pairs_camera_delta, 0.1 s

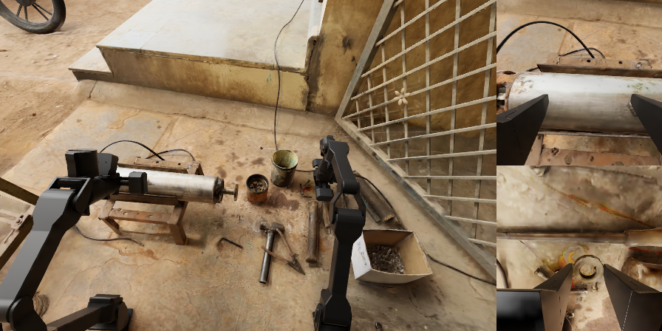R 287 97 970, -1 62 78, -9 78 -62, 31. L -373 34 720, 3 -18 98, 100 4 -2, 86. Camera 863, 1 -62 -78

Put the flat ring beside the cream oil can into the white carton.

R: position x=+23 y=+1 z=-17 rotation rx=+0.4 ry=+3.8 rz=+3.9 grip=-4 | L: position x=+0 y=+0 z=+0
